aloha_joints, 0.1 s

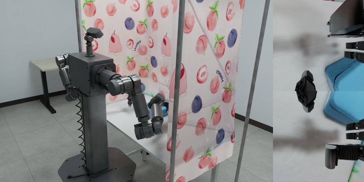R joints -87 67 -138 118 147 40 49, 467 -219 80, -9 16 -98, -98 15 12, 120, tips -61 -30 152, -100 -166 147, -77 -187 143, -6 -90 63. L joints 86 119 86 81 -20 -14 -127, 429 102 74, -17 -18 -97, 95 24 -21, 123, tips -62 50 146, -91 186 128, -70 213 122, -11 105 32. Camera -674 -1444 874, 55 76 -34, 81 -59 0
[1.494, 2.068, 1.503, 1.421, -0.350, -0.245, -2.216, 0.95, -0.062, 0.050, 0.146, -0.091, 0.186, 0.128, -0.070, 0.213, 0.122, -0.011, 0.105, 0.032, -1.514, 1.171, -2.412, 2.059, 2.558, 0.705, 0.859, 0.97, -0.061, -0.030, 0.152, -0.100, -0.166, 0.147, -0.077, -0.187, 0.143, -0.006, -0.090, 0.063]

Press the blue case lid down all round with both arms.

[1.493, 2.067, 1.503, 1.421, -0.349, -0.247, -2.216, 0.96, -0.062, 0.050, 0.146, -0.091, 0.186, 0.128, -0.070, 0.213, 0.122, -0.011, 0.105, 0.032, -1.514, 1.171, -2.413, 2.059, 2.558, 0.705, 0.859, 1.00, -0.061, -0.030, 0.152, -0.100, -0.166, 0.147, -0.076, -0.187, 0.143, -0.006, -0.090, 0.063]
